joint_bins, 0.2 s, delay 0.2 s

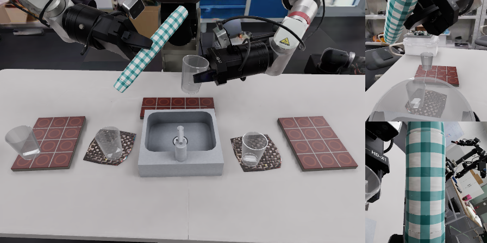R joints -23 -70 40 -124 15 -14 -80, 305 -54 338, 36 92 -15, 63 -12 77, 32. L joints -8 43 -25 -104 -49 -46 21, 252 52 248, 22 -97 -9, -97 -22 -1, 66. Camera 811 32 600, -72 -1 -69, -2 100 0

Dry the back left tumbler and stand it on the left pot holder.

144 142 119 128 141 135 107 0 134 129 131 122 128 134 129 71
